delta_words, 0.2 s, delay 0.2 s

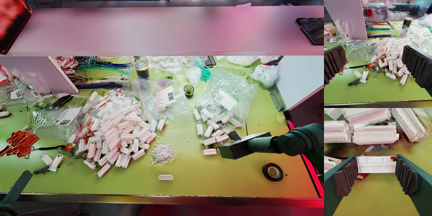R 267 642 181, -9 96 26, 95 1 31, 50. L -381 396 39, 3 38 92, 100 2 -4, 80. Camera 658, -2 87 50, 100 2 0

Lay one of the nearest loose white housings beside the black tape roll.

R up 23 tipaway 0 close 42 L right 0 tipaway 0
